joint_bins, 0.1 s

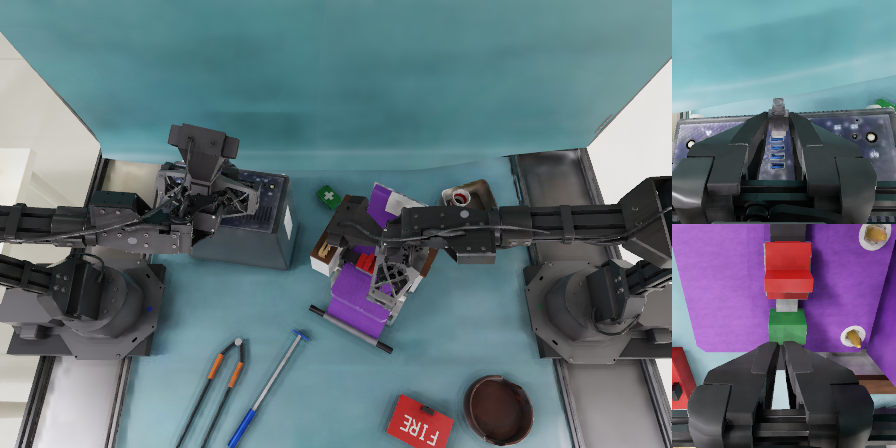R joints -4 7 8 1 76 21, 29 -85 165, 1 0 -100, 88 -47 1, 0. L joints 5 -18 36 58 74 -89, 196 211 256, 83 -4 -56, -15 -98 -16, 15. Camera -189 14 860, 42 1 -91, 1 -100 0

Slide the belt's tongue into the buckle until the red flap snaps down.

128 128 128 128 128 128 0 128 128 128 128 128 128 0
